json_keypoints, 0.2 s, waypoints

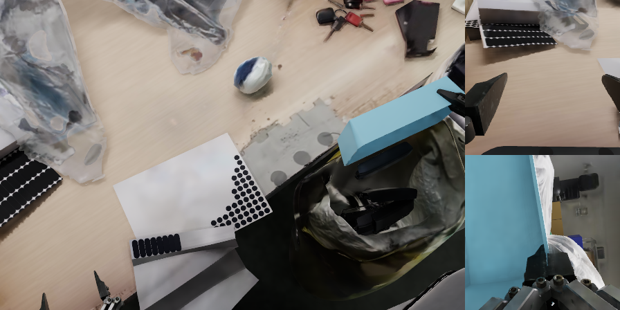R 286 -493 230, 96 24 -12, 12 -1 99, 4. L 410 203 108, 94 -17 -30, -18 -98 -1, 88. Camera 133 59 961, 33 -24 -91, -58 -81 0
{"right": {"points": [170.0, -522.1, 243.8, 284.1, -493.4, 217.4, 287.2, -493.6, 241.7]}, "left": {"points": [297.0, 223.1, 144.1, 399.6, 149.3, 107.2, 419.4, 255.7, 108.2]}}

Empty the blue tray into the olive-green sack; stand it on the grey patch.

{"right": {"points": [158.8, -522.2, 235.5, 274.7, -494.4, 218.6, 276.0, -494.6, 238.6]}}
